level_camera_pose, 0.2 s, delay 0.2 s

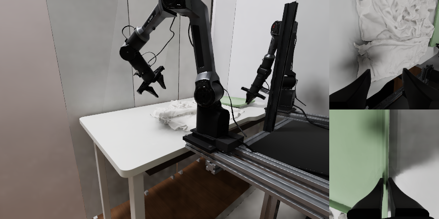R 574 249 1078, -23 95 21, 58 31 -76, 8. L -24 116 742, 51 78 37, 62 -63 47, 50. Camera 279, 0 27 96, 100 0 0
R643562520477595521558531424008 L494529435551578537562437547050

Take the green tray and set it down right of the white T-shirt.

R646564520482596522558528423000
